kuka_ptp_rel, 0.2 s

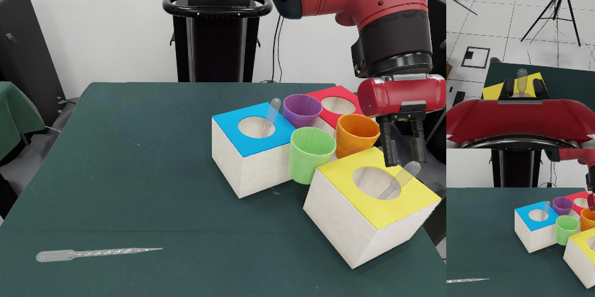R joints 0 -30 7 96 7 -21 88, 791 230 196, 73 7 -68, 10 -100 0, 27. Camera 1070 -35 458, -75 5 -66, 4 100 2

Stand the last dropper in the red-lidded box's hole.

PTP_REL {A1 0.24, A2 -5.02, A3 -0.61, A4 1.60, A5 0.57, A6 3.16, A7 0.16}
GRIP(28.1)
